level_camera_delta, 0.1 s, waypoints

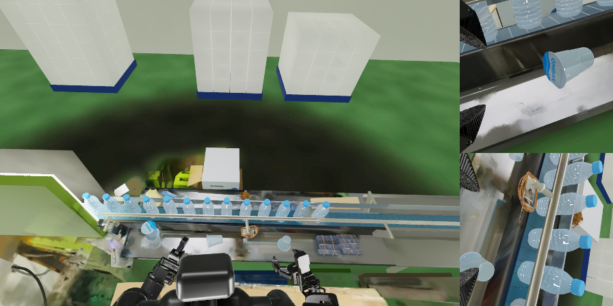R 271 1065 332, -24 59 77, 95 -2 31, 95. L -216 1178 402, 21 65 73, -33 75 -57, 74. Camera 1270, 1 74 68, 100 -2 0

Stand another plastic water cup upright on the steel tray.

L531496506488497482499
